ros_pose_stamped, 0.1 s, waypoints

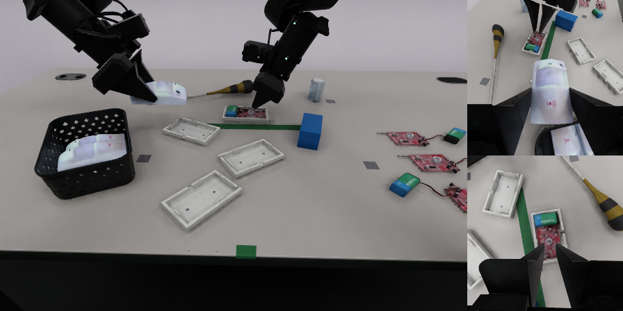R 449 -48 42, 11 44 -89, 97 -24 0, 22. L 369 168 100, 11 -61 -79, -98 -21 3, 60. Camera -98 2 293, 80 1 -60, 1 -100 0
right_pose: {position: {x: 0.4493, y: -0.0482, z: 0.0419}, orientation: {x: -0.767, y: -0.599, z: -0.182, w: 0.143}}
right_gripper: {position: 0.0223}
left_pose: {position: {x: 0.3691, y: 0.1679, z: 0.0998}, orientation: {x: 0.740, y: -0.588, z: 0.245, w: 0.217}}
left_gripper: {position: 0.0595}

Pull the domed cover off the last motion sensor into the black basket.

right_pose: {position: {x: 0.4493, y: -0.0486, z: 0.0418}, orientation: {x: -0.773, y: -0.594, z: -0.176, w: 0.138}}
right_gripper: {position: 0.0211}
left_pose: {position: {x: 0.3091, y: 0.2638, z: 0.1034}, orientation: {x: 0.774, y: -0.552, z: 0.242, w: 0.193}}
left_gripper: {position: 0.0450}
